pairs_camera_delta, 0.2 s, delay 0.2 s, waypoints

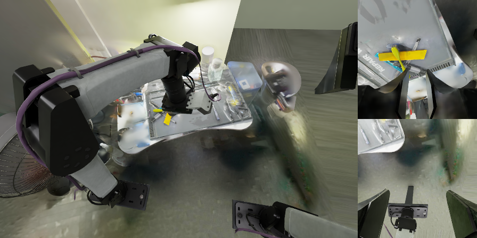R 337 -62 285, 13 -5 99, 99 8 -12, 87. L -19 -31 536, 20 50 84, -29 85 -44, 26. Camera 564, -8 -44 -90

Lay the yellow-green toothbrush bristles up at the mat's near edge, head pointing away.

R: position x=+0 y=+0 z=+0 | L: position x=-6 y=-16 z=+28 rotation rx=+0.6 ry=-3.9 rz=-13.2 grip=+1
